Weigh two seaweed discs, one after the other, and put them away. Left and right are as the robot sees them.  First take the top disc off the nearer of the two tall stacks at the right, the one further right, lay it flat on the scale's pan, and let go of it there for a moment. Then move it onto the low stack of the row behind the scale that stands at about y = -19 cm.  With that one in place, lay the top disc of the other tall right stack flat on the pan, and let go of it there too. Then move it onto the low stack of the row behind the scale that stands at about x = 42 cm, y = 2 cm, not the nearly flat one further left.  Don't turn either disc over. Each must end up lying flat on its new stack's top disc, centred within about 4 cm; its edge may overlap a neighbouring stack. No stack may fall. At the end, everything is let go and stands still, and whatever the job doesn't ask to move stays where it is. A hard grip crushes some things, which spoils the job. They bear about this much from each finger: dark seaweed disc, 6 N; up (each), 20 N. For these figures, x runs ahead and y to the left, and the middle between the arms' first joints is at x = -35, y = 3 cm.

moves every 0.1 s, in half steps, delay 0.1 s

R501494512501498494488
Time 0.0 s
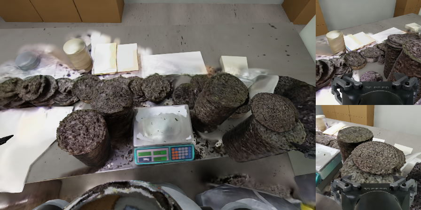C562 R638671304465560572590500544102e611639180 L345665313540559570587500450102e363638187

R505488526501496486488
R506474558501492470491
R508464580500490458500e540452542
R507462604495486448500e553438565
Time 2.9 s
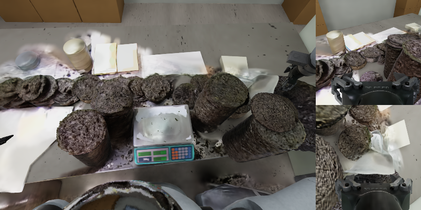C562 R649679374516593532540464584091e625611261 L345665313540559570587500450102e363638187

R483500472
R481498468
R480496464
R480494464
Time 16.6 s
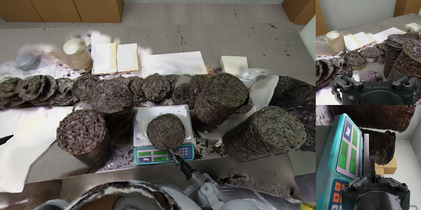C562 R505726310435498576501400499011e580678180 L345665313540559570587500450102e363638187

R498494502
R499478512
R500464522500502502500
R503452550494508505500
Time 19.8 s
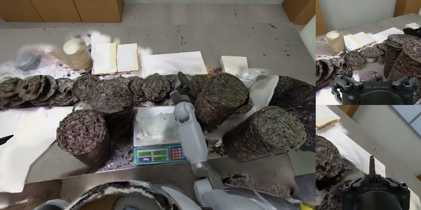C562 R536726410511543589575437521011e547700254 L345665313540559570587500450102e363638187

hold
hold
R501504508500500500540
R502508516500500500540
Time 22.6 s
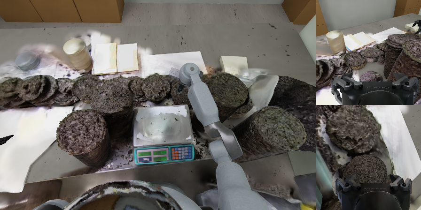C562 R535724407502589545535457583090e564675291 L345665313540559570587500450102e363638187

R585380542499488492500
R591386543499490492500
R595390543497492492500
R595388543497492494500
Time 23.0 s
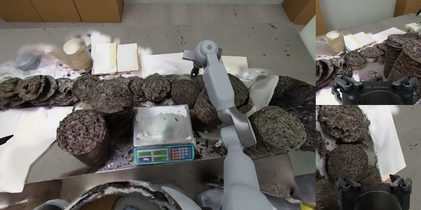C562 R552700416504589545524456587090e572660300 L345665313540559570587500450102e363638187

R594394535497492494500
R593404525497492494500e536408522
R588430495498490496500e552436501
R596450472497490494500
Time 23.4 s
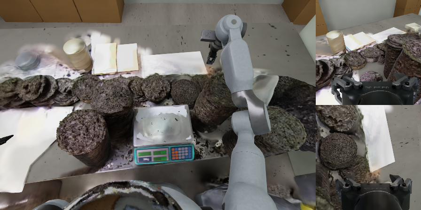C562 R569679421503590544515456589090e578643305 L345665313540559570587500450102e363638187

R580478454497490494500
R563486449499490494500
R546496457499492494500
R531500471500494496500
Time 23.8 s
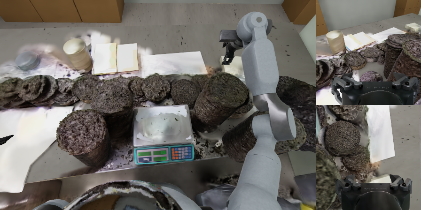C562 R584674413503590543508457590090e592638299 L345665313540559570587500450102e363638187

R509502485e523488486
R503502494e513488493
hold
hold
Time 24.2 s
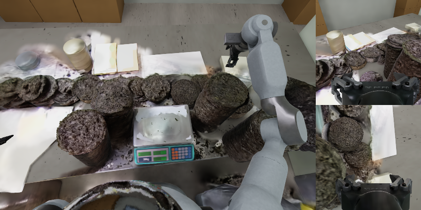C562 R587674410503590543506457590090e597637296 L345665313540559570587500450102e363638187

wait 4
R500522498
R500546498
R501540486
R500518476e530492477
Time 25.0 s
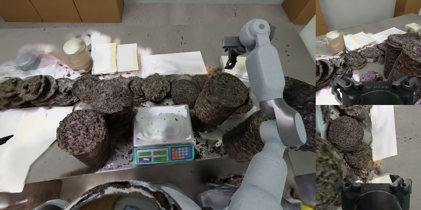C562 R586679410503590543505457590090e598639294 L345665313540559570587500450102e363638187

R499500466e541482470
R504498459
R498498458
R494502456
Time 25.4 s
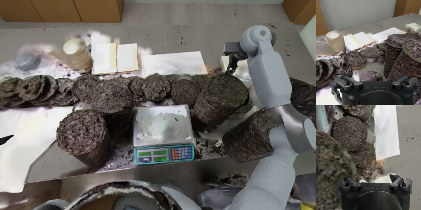C562 R586680403503590543506457590090e605638288 L345665313540559570587500450102e363638187

R495500454e539480464
R495500454e540472462
R504500455
R498500456
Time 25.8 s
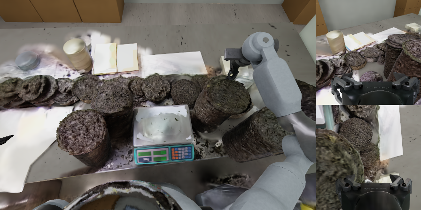C562 R586679395503590543506457590090e612636281 L345665313540559570587500450102e363638187

R497502468
R498502480e516474484
R496482484e515462490
R504462483
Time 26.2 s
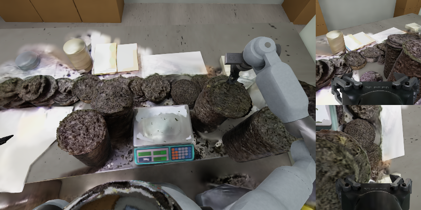C562 R585679389502590543506457590090e616633276 L345665313540559570587500450102e363638187

R500456480504498500500
R499462472510494499500
R500472446520488500500e549482409
R498480424528482501500e562482363
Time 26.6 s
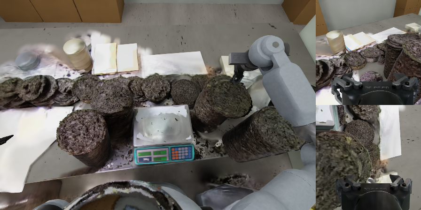C562 R585671384501588548503452588090e620629268 L345665313540559570587500450102e363638187

R505474391536478498500
R498460378542474502500
R501458367540476502500
R500470365538478502500
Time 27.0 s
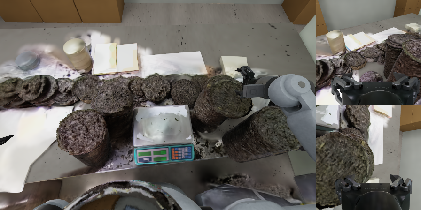C562 R585662365489570571492428569090e629619231 L345665313540559570587500450102e363638187

R500490361535482505500
R500506357531488507500e406348329
R498520363529492509500e403372375
R499534367525496510500
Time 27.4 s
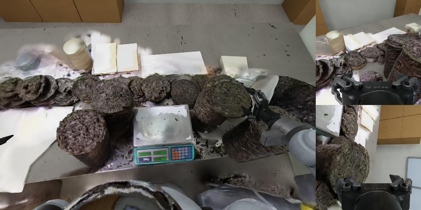C562 R584657339477544586487410543090e619593192 L345665313540559570587500450102e363638187

R500548398525506511500
R500556426527512511500
R496572458529518511500
R499584486529524511500e582574590
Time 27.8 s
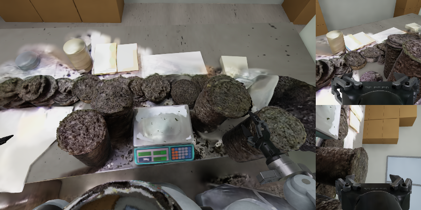C562 R584663321477525594492403524090e609584182 L345665313540559570587500450102e363638187

R494584499525520510500e586588614
R494582499519516506500
R496558502512512503500
R494542503506506501500
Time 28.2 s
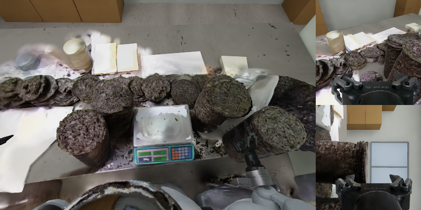C562 R585677320493502600500400502090e626602203 L345665313540559570587500450102e363638187

R500520502
R500510500
hold
hold
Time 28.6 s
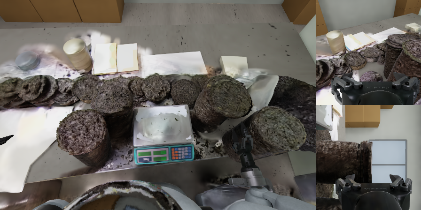C562 R584681321495500600501400500090e628607210 L345665313540559570587500450102e363638187

hold
R503502510500502500460
R504504520500502500460
R502506538500500500460
R505506554500500500465
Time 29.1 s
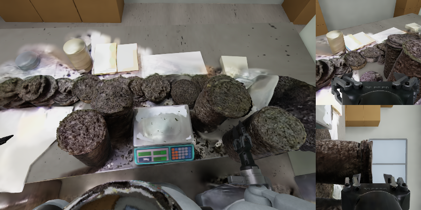C562 R585681322496500600501400500060e629608211 L345665313540559570587500450102e363638187

R502502558502498500477
R500500556502498500488
R500500542
R499498528
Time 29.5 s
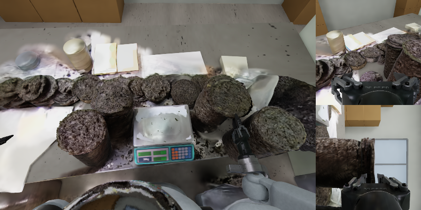C562 R585683334495500600501400500026e630612217 L345665313540559570587500450102e363638187

R499500514
R501500506
hold
hold
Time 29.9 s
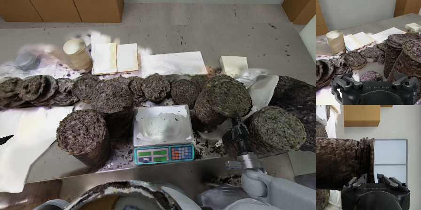C562 R585682336495499600501400499025e630613219 L345665313540559570587500450102e363638187

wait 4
R500498500502500500484
R500498500504500500484
R500498500504500500489
hold
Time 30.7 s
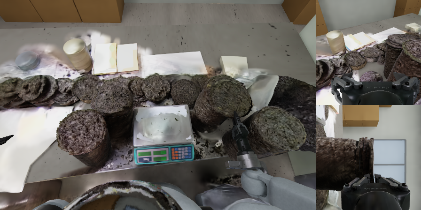C562 R585682337495498600501400498011e630614219 L345665313540559570587500450102e363638187

R500496498
R498490496
R495474494
R493458495
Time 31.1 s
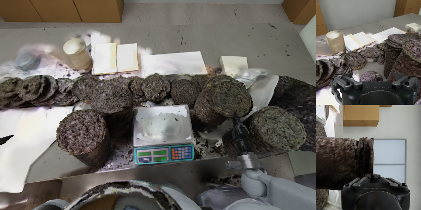C562 R585681336495498600501400498010e630613218 L345665313540559570587500450102e363638187

R494458497
R494466497
R496480498
R498490500
